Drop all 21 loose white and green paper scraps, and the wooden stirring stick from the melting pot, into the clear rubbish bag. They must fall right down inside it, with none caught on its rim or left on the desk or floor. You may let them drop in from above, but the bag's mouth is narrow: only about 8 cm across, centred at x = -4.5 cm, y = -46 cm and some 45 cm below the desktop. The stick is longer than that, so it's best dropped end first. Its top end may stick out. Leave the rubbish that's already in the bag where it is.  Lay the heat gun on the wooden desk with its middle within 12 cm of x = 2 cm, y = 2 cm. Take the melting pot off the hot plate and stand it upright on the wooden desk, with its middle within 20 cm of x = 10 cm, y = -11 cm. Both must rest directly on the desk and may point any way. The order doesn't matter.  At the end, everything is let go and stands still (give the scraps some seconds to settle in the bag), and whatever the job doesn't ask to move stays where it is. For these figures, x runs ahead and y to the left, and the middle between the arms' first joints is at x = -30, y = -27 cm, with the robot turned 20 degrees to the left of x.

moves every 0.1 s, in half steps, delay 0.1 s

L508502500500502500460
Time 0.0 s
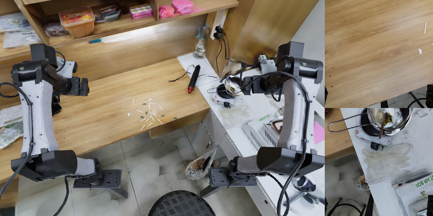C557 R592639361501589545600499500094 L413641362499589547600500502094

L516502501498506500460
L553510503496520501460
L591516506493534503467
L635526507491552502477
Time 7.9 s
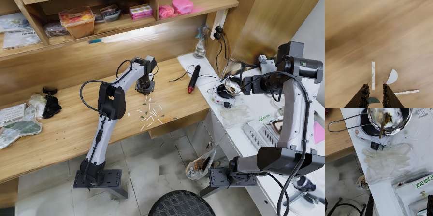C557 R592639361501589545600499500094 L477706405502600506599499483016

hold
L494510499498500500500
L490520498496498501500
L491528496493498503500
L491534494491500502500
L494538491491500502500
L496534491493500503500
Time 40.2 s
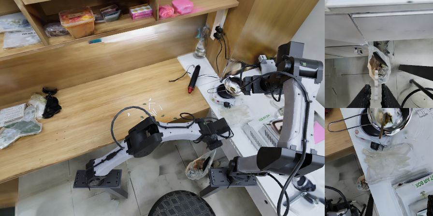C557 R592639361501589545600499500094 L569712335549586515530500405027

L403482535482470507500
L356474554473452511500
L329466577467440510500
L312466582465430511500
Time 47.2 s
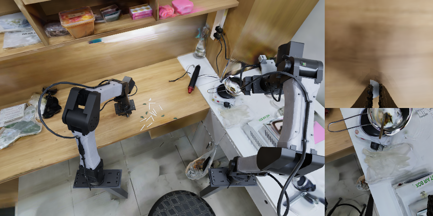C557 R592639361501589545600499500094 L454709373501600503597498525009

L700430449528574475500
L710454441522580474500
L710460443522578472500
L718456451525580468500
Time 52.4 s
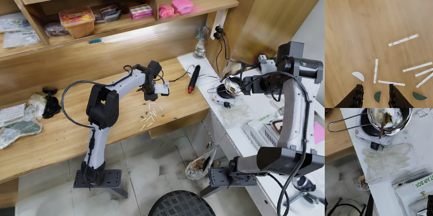C557 R592639361501589545600499500094 L483700397512598517507516402027

L428568485472516525500
L455550472476512520500
L468526475483508513500
L476506479488504510500
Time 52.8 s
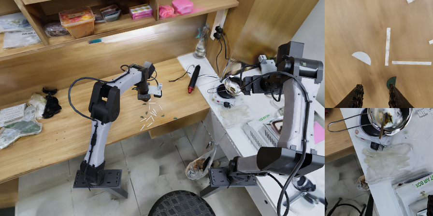C557 R592639361501589545600499500094 L476709398505599509500509400027

L480500480490504508500
L480500480490502508500
L480502478488502508500
L480502480488502508500
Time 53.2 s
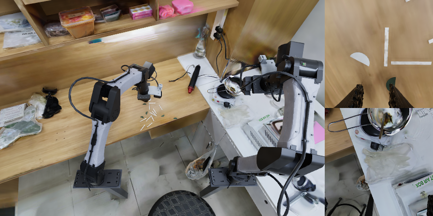C557 R592639361501589545600499500094 L476709398505600508499509400027

L484500480491502506500
L487502485493500505500
L490506488493500505500
L491504492
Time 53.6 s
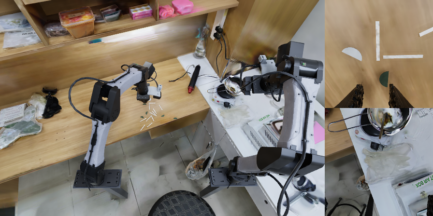C557 R592639361501589545600499500094 L475708396503600505498505400027

L495504497
hold
hold
L499500504
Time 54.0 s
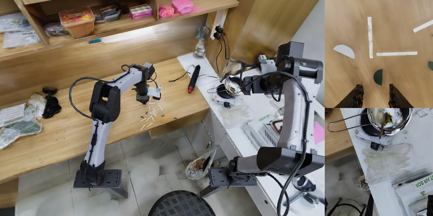C557 R592639361501589545600499500094 L474709395501600503498503400027

hold
L499510504
L501520506498502500500
L502530502496502501500
L500534500495502503500
L500528498
L502520500498500502500
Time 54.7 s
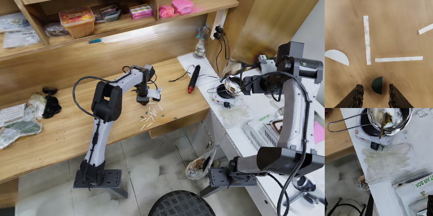C557 R592639361501589545600499500094 L473714394500600500498500400027

L502512500
L504510501
L502508500
L502508500
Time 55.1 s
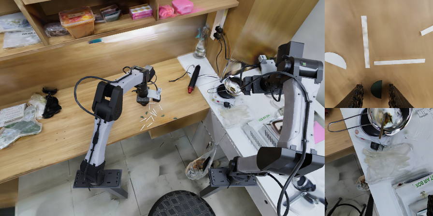C557 R592639361501589545600499500094 L473714394499600500498500400027

L502508500
L502508500
L502508500
L502508500
L502506500
L502508500
L502506500
L502506500
L502506500
L502506500500500500473
L502506500500500500473
L501508496498500500490
L501506496498500500492
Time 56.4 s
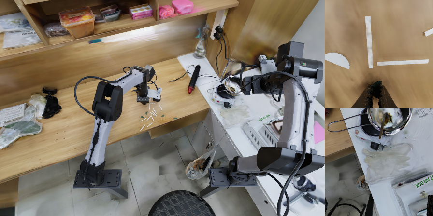C557 R592639361501589545600499500094 L474714395499600501498501400008

L501506496498500500492
L501506496498500500492
L501506496
L501506496
L501506496
L501506496
L501506496
L501506496
L501506496
L501506496
L501498496500500500508
L499490496502500498500
L513454488509500494500
L525420479515498489500
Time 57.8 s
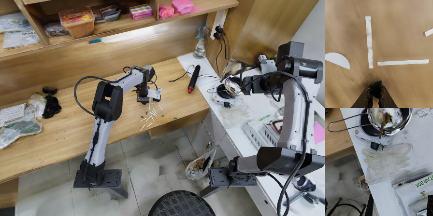C557 R592639361501589545600499500094 L474714395500600501498501400009

L574410448516492481500
L622400425518488473500
L667402410519486465500
L687412404516482460500
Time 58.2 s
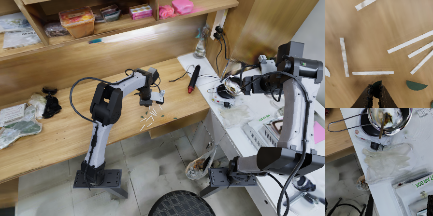C557 R592639361501589545600499500094 L485709385503600505499505400009

L683426405511476457500
L675432405507472456500
L673438405505472454500
L677436404505472454500
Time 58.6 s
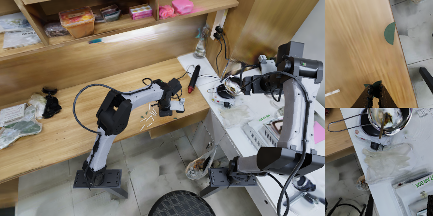C557 R592639361501589545600499500094 L512708368514599508506507400009

L679450406504472452500
L680464406502474451500
L679484412499474453500
L681504415497474454500
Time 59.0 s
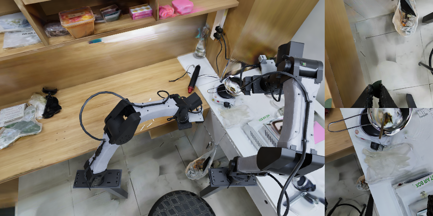C557 R592639361501589545600499500094 L537708351528595512515508401009

L673506423497476456500
L665494432499476457500
L641474451502480460500
L619462469503480464500
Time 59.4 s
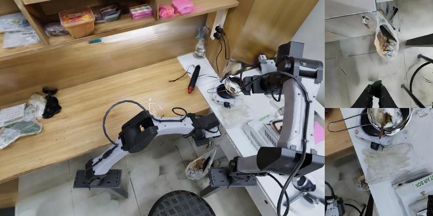C557 R592639361501589545600499500094 L556718337536593510522502402009

L584452489504484470500
L561450502505488475500
L544448507504492480500
L539448508506494481500
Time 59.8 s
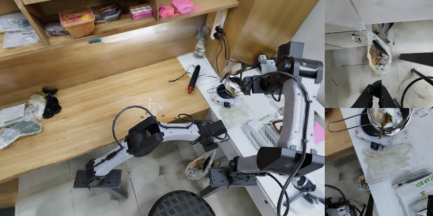C557 R592639361501589545600499500094 L565719333542590512528500404009

L536450505506496483500
L532452504505496485500
L532452504505496485500
L532452504505498485500
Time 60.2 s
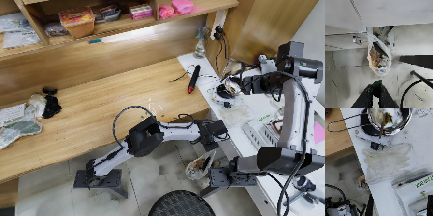C557 R592639361501589545600499500094 L565718334543589513529500404009

L528458502505498487500
L520466500502500488500
L513474498502500492500
L506478501
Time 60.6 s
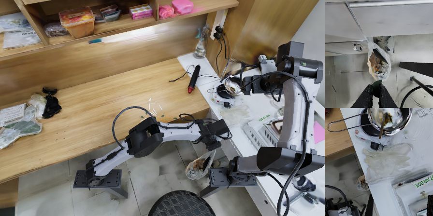C557 R592639361501589545600499500094 L568716334547587515530500404009

L504480501
L502482502
L502482500
L502484500
L502484500
L502484500
L502486500
L500492500
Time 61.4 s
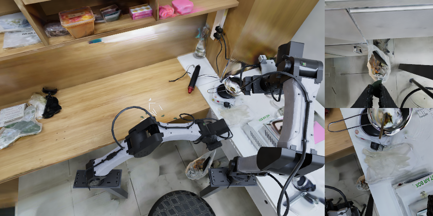C557 R592639361501589545600499500094 L569714334548586515530500405009

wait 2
L498506500
L498504500
L498504500
L498504500
L498504500
L491502504500500502519
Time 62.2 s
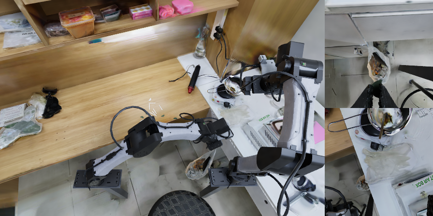C557 R592639361501589545600499500094 L569713334549586515530500405009

L486498507499498504519
L456482526496496509511
L426468542493494513500
L383450564491490523500
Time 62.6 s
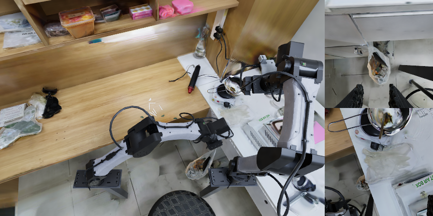C557 R592639361501589545600499500094 L567710335548586516531500405027

L352444584488488528500
L331458590485488536500
L320482580482490539500
L312514570479492545500
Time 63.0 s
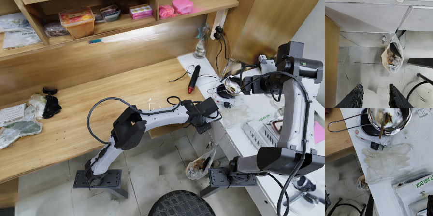C557 R592639361501589545600499500094 L547696354540590520542502409027

L310536561474492546500
L315544558474494546500
L319542557475494542500
L338546542476496540500
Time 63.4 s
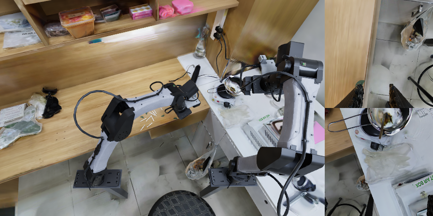C557 R592639361501589545600499500094 L524697368524595518549504413027

L353552529476498538500
L393564503475502534500
L423574486475504532500
L448574475476504528500
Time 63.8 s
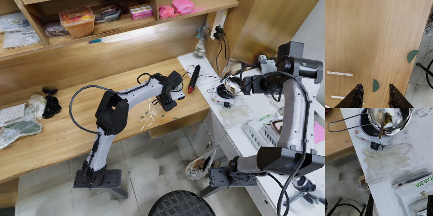C557 R592639361501589545600499500094 L506699378514598514553504415027

L459574473476504526500
L465566472479504522500
L468554475482504519500
L472548478484504517500
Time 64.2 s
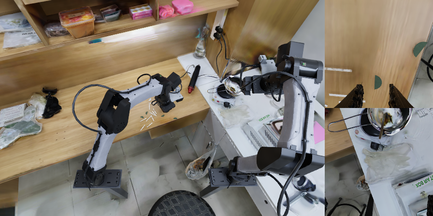C557 R592639361501589545600499500094 L505703377511599510552503415027

L472548478484504517500
L470548478484502517500
L473544480487502516500
L478530485489500512500
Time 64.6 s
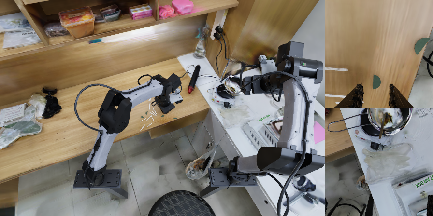C557 R592639361501589545600499500094 L504707375507600506551502414027

L484516491494500509500
L489506496
L494502499
hold
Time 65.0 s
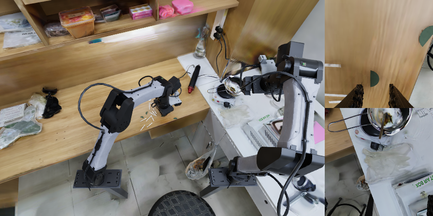C557 R592639361501589545600499500094 L502709374503600504550502414027

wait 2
L496512501498502502500
L491522502495504503500
L491530502495504505500
L492532498493502505500
L496524497495502503500
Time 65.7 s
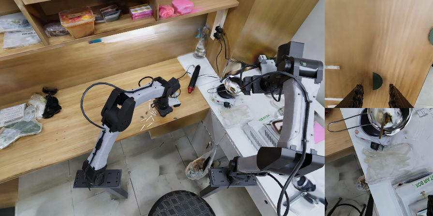C557 R592639361501589545600499500094 L500713374500600501549501413027

L498518498
L500508498
L500508498
L500508498
L500508498
L500508498
L500508498
L500508498
L500508498
L502508498498500500473
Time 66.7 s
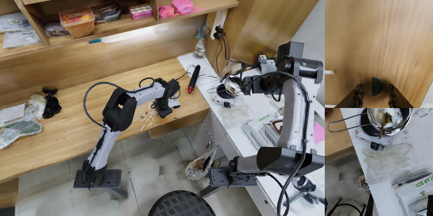C557 R592639361501589545600499500094 L500714374499600500549500413027

L500508498498500500473
L500508500498500500490
L502508498498500500492
L502508498498500500492
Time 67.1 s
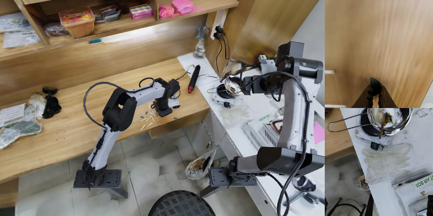C557 R592639361501589545600499500094 L500714374499600500549500413008

L502506498498500500492
L502506498
L500506500
L500506500
L500506500
L500506500
L500506500
L500506500
L500506500
L500498500500500500508
L500490500502500498500
L514456493508502491500
L526420485514502482500
L574408456518506473500
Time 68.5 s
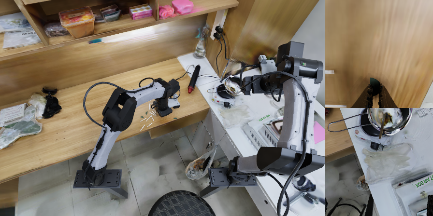C557 R592639361501589545600499500094 L499714373499600500549500413008

L625396438522510462500
L680398420524514454500
L700410410521514449500
L698432412517510448500
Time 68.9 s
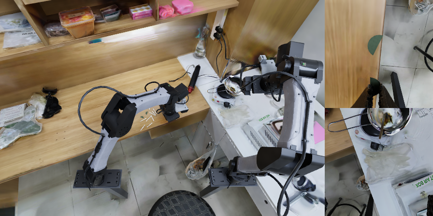C557 R592639361501589545600499500094 L517708360509599506540502408008

L700440422516506444500
L702462429516504444500
L705488428514506444500
L690512429512506449500
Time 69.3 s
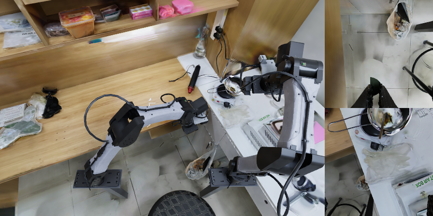C557 R592639361501589545600499500094 L541708346526596511533502406008

L679514435512506453500
L656492456511502455500
L639468471511500455500
L604450489510496461500
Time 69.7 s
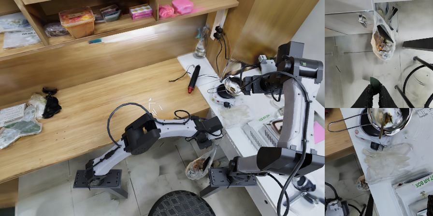C557 R592639361501589545600499500094 L559720334536593510528500404008

L582444498509496467500
L565442503510496473500
L556446503509496475500
L551448502507496477500
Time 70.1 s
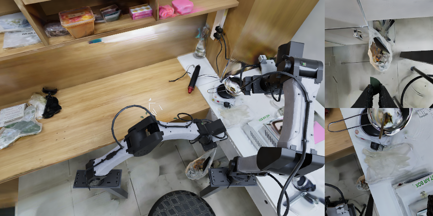C557 R592639361501589545600499500094 L563719334541591512529500404008

L549450500506498479500
L547452497506498481500
L546452497506498481500
L541456498506498483500
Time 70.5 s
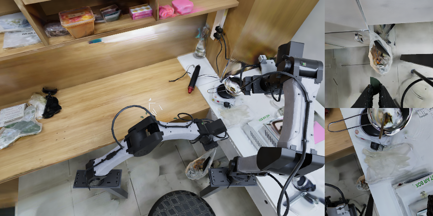C557 R592639361501589545600499500094 L566717334544589514529500404008

L527468499503498486500
L514480503502498492500
L505486505
L501488504
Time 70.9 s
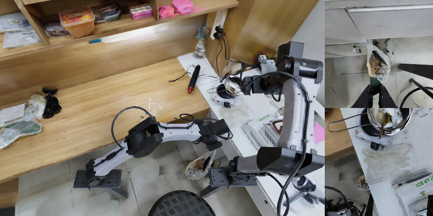C557 R592639361501589545600499500094 L569714334548587515530500405008

L501490504
L502490502
L500490502
L500492502
L500492502
L500492502
L500492502
L500492502
L500494500
L500494500
L500494500
L500494500
L500494500
L500494500
L493492503500500500514
L485488503500498502513
L449476512495492505508
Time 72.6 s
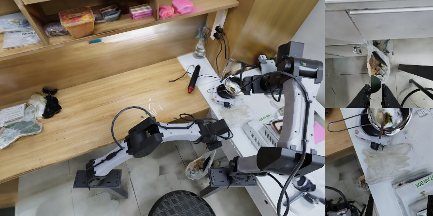C557 R592639361501589545600499500094 L569713334549586515530500405021

L410468518490484510500
L359462532485474515500
L329456547480466518500
L309466547477462524500
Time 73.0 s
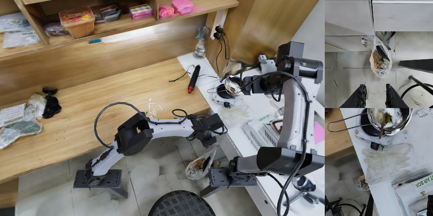C557 R592639361501589545600499500094 L554703339545588517539498408021

L304476541476462526500
L298504530474462529500
L293526523471462531500
L292542521471462531500
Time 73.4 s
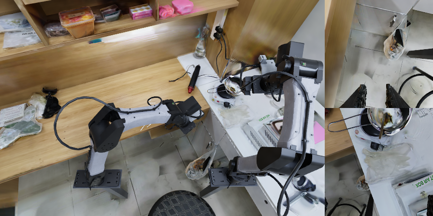C557 R592639361501589545600499500094 L525695350535591521559496419021

L292546521472462529500
L299544516474462527500
L303542513474464525500
L326550503474470527500
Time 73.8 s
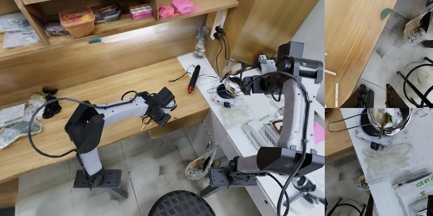C557 R592639361501589545600499500094 L494697359520596521577498436021

L344560495472476527500
L390572478470488527500
L424576464469496524500
L453566460471502521500
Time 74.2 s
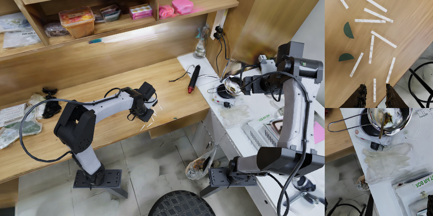C557 R592639361501589545600499500094 L477701363512598518585499447021

L464566458474504519500
L468560457474504517500
L470554459476502516500
L470550459476502516500
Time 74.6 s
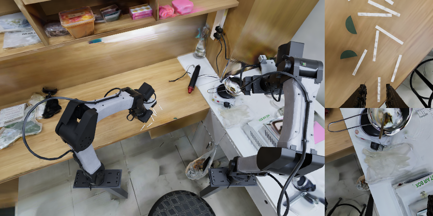C557 R592639361501589545600499500094 L476702363511598516584500446021

L470550459476502516500
L470550459476502516500
L472550459476502516500
L473542464481502514500
L480524476488502510500
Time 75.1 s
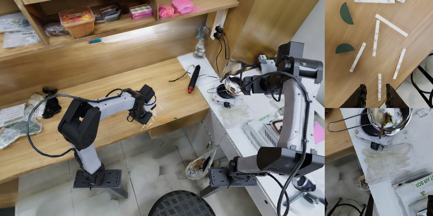C557 R592639361501589545600499500094 L474708359505600508584500446021

L490508488495500503500
hold
hold
hold
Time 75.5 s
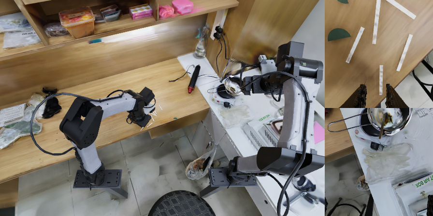C557 R592639361501589545600499500094 L473709357504600506584500445021

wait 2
L505508497498498502500
L510516492495496503500
L508526489493496505500
L504530489491496506500
L504526493493496505500
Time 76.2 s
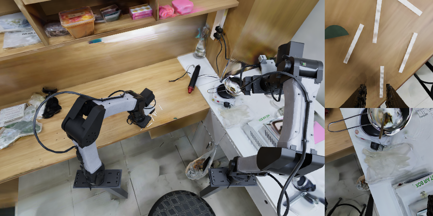C557 R592639361501589545600499500094 L472712356501600502584500446021

L504522493493498505500
L507512497
L509506498
L508506500
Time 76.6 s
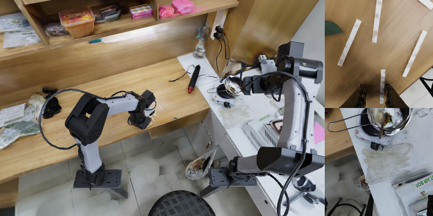C557 R592639361501589545600499500094 L471714356500600500585500447021

L509506498
L509506498
L508506500
L508506500
L509506498
L509506498498498500478
L508506500498498500478
L506506499498498502493
L506506499
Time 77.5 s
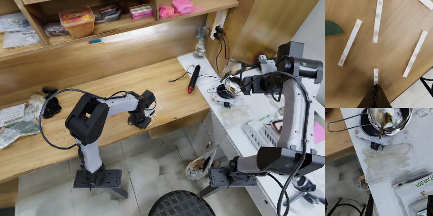C557 R592639361501589545600499500094 L471714356499600500585501447002

L506506499
L506506499
L506506499
L506506499
L506506499
L506506499
L506506499
L506506499
L506506499
L506506499
L506498499502500498508
L506490499505500497500
L522454494515504487500
L537416491525508477500
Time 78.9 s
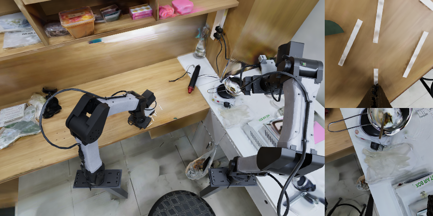C557 R592639361501589545600499500094 L471714355499600500585501448002

L594406480529520469500
L647408479530528463500
L688436471523536466500
L705450475519536465500
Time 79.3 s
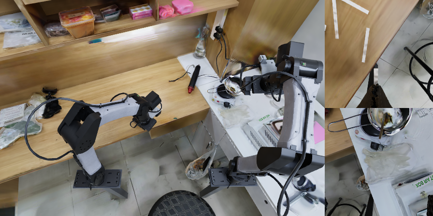C557 R592639361501589545600499500094 L487704349509599509576499435002

L712462480517536465500
L711470478515534464500
L712484474515536464500
L714494472518536463500
